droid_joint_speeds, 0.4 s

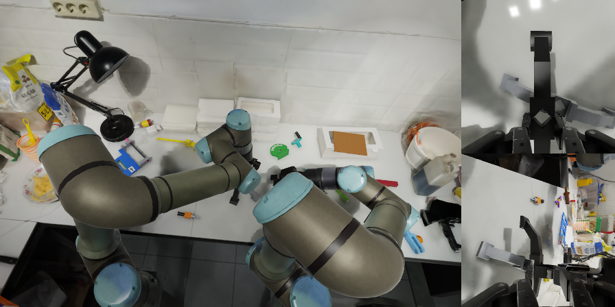R joints 45 -92 129 -78 -43 -57, 391 -190 170, 15 88 -44, 7 44 90, 34. L joints 42 -75 108 -128 -95 -27, 453 -77 111, -2 -11 -99, 35 93 -11, 31. Camera -96 -38 1053, 56 2 -83, 6 -100 2

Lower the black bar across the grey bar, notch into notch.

[0.00, 0.00, 0.00, 0.00, 0.00, 0.00, 0.62, -0.01, 0.04, -0.05, 0.13, 0.15, 0.57, 1.00]
